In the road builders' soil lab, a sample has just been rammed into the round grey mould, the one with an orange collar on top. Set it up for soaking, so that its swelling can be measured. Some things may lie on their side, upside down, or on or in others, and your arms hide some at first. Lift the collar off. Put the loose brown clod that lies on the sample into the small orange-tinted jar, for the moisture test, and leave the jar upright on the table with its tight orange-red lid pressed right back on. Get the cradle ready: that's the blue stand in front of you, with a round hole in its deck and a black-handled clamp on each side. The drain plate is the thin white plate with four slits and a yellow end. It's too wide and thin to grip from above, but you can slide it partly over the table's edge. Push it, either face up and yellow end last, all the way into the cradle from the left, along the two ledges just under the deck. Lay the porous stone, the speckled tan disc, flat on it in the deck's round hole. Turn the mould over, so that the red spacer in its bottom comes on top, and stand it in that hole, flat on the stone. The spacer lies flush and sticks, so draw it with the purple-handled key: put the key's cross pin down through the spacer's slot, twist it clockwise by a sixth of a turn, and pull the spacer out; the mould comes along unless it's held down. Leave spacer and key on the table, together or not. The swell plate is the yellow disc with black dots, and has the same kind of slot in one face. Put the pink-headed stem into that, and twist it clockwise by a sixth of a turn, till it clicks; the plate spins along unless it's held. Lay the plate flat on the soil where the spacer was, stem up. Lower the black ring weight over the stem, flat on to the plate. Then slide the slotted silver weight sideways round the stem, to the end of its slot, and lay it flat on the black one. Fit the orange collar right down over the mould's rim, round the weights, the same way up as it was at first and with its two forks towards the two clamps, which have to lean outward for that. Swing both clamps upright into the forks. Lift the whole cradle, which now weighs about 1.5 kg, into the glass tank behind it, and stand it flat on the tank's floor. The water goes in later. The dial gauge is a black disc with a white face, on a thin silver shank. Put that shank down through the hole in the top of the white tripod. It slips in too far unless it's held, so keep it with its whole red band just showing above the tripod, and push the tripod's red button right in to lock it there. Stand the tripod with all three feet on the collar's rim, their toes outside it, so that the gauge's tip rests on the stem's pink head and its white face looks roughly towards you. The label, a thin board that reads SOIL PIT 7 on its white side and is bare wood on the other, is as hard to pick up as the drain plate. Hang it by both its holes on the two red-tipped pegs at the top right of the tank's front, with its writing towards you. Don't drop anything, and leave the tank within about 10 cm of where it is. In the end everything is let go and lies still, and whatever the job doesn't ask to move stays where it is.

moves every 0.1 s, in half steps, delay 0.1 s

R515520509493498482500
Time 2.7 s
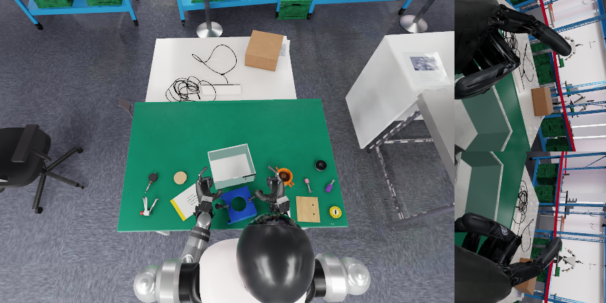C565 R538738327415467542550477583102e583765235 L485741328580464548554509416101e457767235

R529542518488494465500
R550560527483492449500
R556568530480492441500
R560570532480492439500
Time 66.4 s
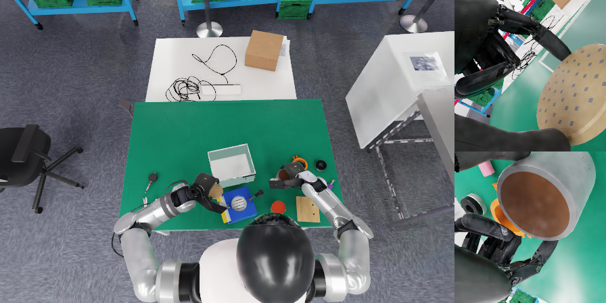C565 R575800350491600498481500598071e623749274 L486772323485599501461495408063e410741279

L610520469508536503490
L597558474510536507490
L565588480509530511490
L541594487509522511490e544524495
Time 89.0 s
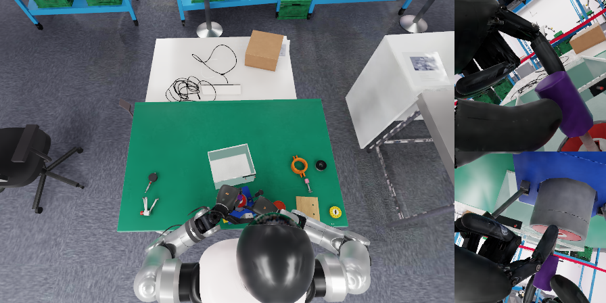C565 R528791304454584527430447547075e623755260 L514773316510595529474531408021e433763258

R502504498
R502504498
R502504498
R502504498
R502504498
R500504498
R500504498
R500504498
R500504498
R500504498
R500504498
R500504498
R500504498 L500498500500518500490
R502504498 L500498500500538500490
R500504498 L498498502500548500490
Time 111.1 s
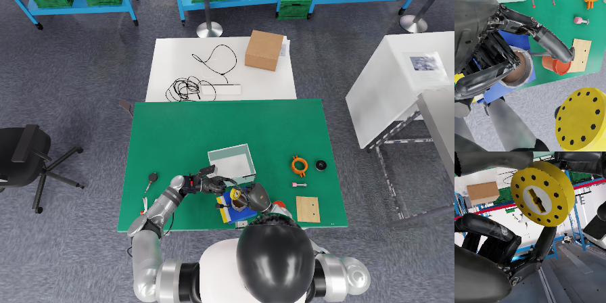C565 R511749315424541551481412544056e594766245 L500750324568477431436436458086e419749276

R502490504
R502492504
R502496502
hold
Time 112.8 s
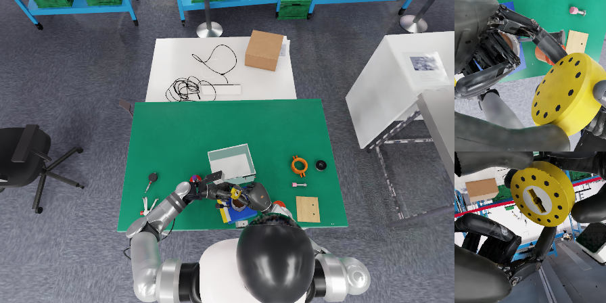C565 R511748316424540552482411542056e594766246 L507748316569477431437435458054e417749274

L500500500500500500460
hold
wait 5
R498494504500500500532
R498488506500500500532
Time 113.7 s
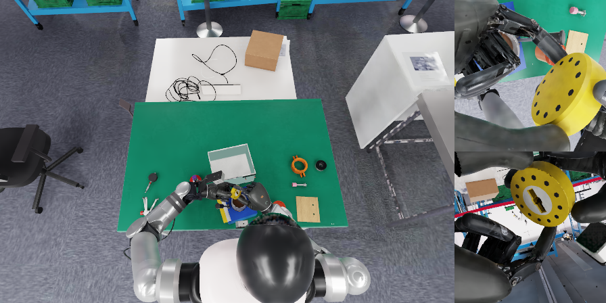C565 R511748316424540551482411542056e594766246 L507748316569477432437435458054e417749274

R498488504500500500525
R496494498502498498506
R517488483
R536478470
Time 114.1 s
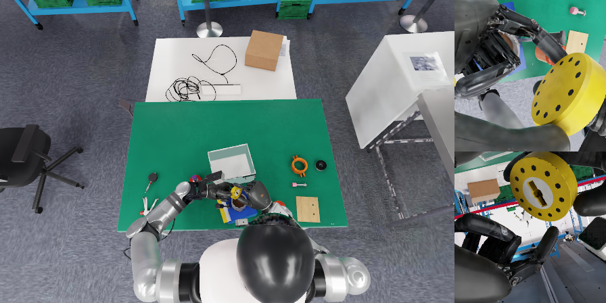C565 R512746317424540552482411543078e595766246 L507748316569477431437435458054e417749274

R564502466491506483500
R580524469482514465500
R597528486477518453493e595478482
R608526501473520448493e593474506
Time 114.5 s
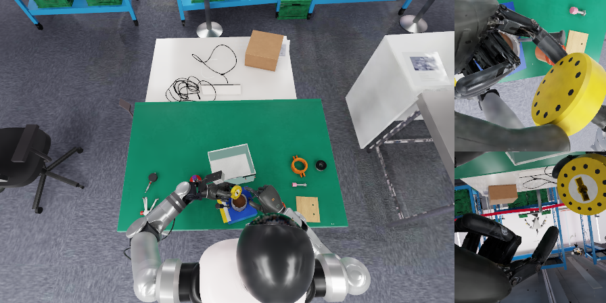C565 R526747312436557552472420553078e606764240 L507748316569477431437435458054e417749274

R614512527477518449490
R615496545477516457493
R612502563479518461491
R607512571484520463494
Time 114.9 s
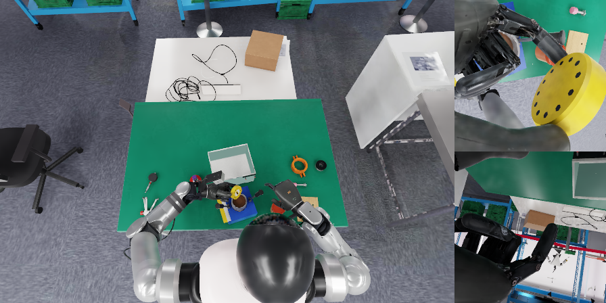C565 R549751318467584544458445573066e619760246 L507748316569477431437435458054e417749274

R595542570482524465493
R586564567482528465495
R572588554482530467494
R559600544482530467500
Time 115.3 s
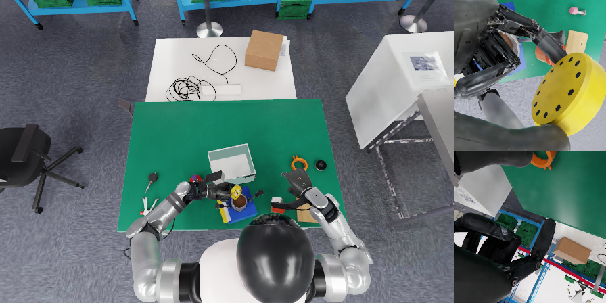C565 R569761332497594535463466587055e622757255 L507748316569477431437435458054e417749274

R546614533480528469500
R540614531482528471500
R534620526482528471500
R529620522482528471500
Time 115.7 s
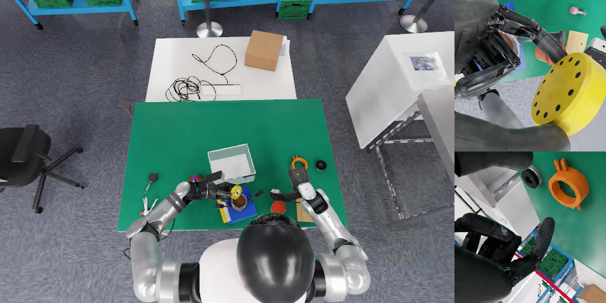C565 R580784340526595520479485597052e618758257 L507748316569477431437435458054e417749274

R525616516484528475496
R521608515486526477500
R513582511489518483500
R505556508491512489500
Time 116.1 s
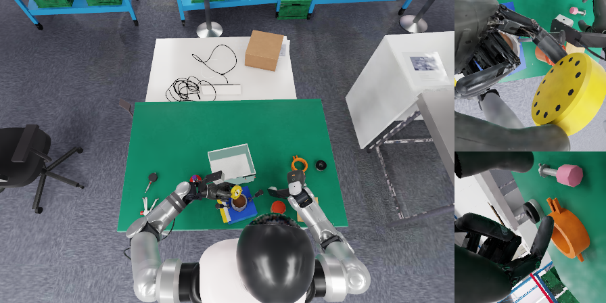C565 R587807343545589503498497600048e608761261 L507748316569477431437435458054e417749274

R500524506498504494500
R496506502
hold
hold
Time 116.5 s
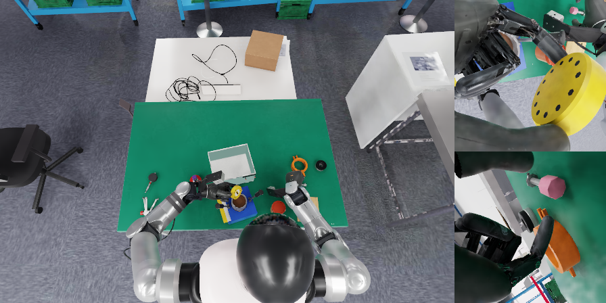C565 R587812344548588499502500600048e604761263 L507748316569477431437435458054e417749274

hold
hold
hold
hold
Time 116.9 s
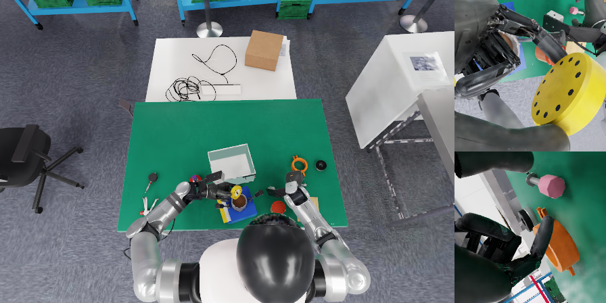C565 R587812344548588500501500600048e604761263 L507748316569477431437435458054e417749274

R510516501500502500495
R520532501500502500495
R526538498498502500492
R526536498498502500495
R514520499498502498464
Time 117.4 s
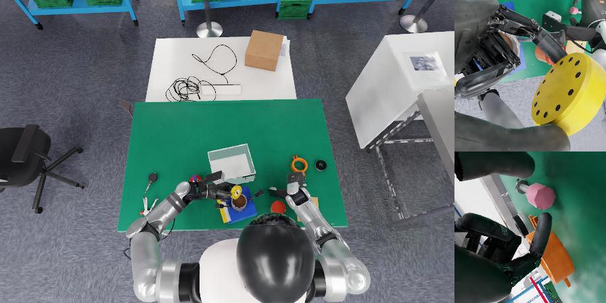C565 R590818344548588499502499600037e605761264 L507748316569477431437435458054e417749274

R506506500498500498466
R502500498500500500486e506496506
R500498496500500500486
R500500498500500500486
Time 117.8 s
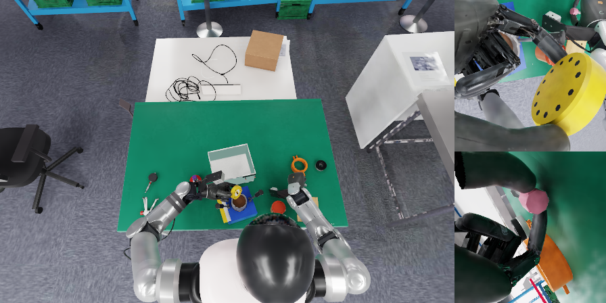C565 R592819344548588499503500600017e605760264 L507748316569477431437435458054e417749274

hold
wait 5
R498474500 L505474492503502492490
R498446500 L511448483509504485490
R482416505507488512490 L515418477513506477490
